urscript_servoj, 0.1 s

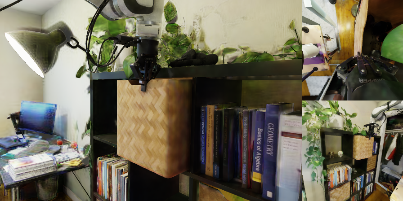R joints -22 -11 24 -110 11 102 91, 518 60 297, 3 12 -99, 100 -5 3, 6. Camera 16 -453 305, 72 69 -7, 69 -72 1
servoj([-0.3923, -0.1985, 0.4104, -1.9154, 0.1947, 1.7826, 1.5821])
rq_move(237)

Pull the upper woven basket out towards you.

servoj([-0.3914, -0.2623, 0.3929, -1.9543, 0.2158, 1.7266, 1.5485])
rq_move(254)
